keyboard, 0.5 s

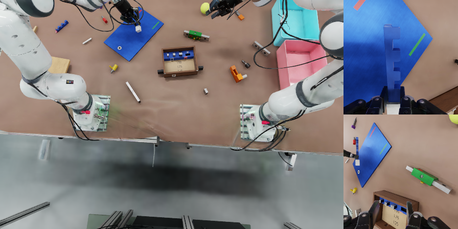R 218 798 739, -64 77 2, 76 63 16, 44. L -215 933 797, 44 89 -14, 90 -44 4, 20. Camera 1035, 0 98 22, 100 0 0

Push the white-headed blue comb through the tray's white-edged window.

R> a42 f27 i1 q1 j3 x1 L> d55 r5 s4 q2 l4 x20
